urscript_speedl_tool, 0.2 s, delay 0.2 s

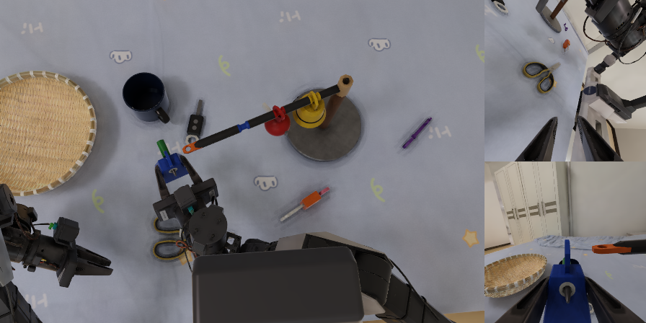R -129 819 187, -43 24 87, 90 5 43, 44. L -260 892 11, 81 55 -22, 36 -75 -55, 26. Camera 1002, 0 97 23, 100 0 0

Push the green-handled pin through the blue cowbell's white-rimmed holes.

speedl(in_tool([-0.003, 0.031, 0.002, -0.14, -0.09, -0.14]), a=5) # right
rq_move(255) # right
speedl(in_tool([0.000, 0.000, 0.000, 0.00, 0.00, 0.00]), a=5) # left
rq_move(184) # left
